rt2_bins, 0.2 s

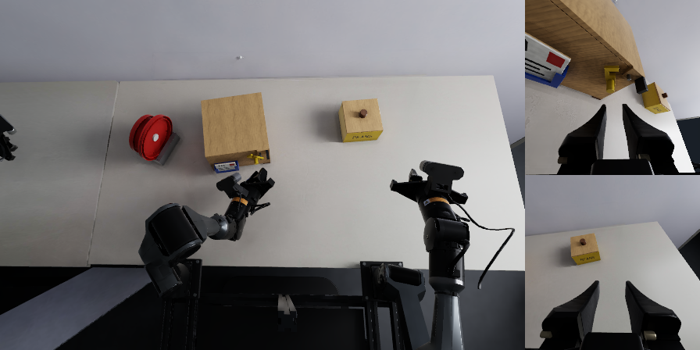R 244 -351 253, 74 -16 -65, -21 -98 1, 36. L 302 61 94, 86 -29 -43, 10 -72 69, 22. Camera -1 1 1031, 30 5 -95, 1 -100 -5

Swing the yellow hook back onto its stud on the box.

0 128 128 128 128 128 128 161 128 128 128 128 128 128 199
